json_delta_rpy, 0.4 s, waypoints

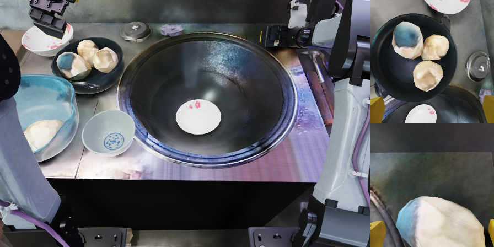R 637 -312 39, 81 20 -55, 15 -98 -14, 93. L 466 279 230, 43 22 -88, 89 -27 37, 85. Camera -64 0 544, 57 1 -82, 0 -100 -1

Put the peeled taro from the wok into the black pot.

{"right": {"rotation": {"roll": -0.1, "pitch": 0.5, "yaw": -0.4}, "grip": 0.55}, "left": {"position": {"x": 0.3, "y": 0.2, "z": 0.4}, "rotation": {"roll": -0.1, "pitch": -0.3, "yaw": 0.4}, "grip": 0.92}}
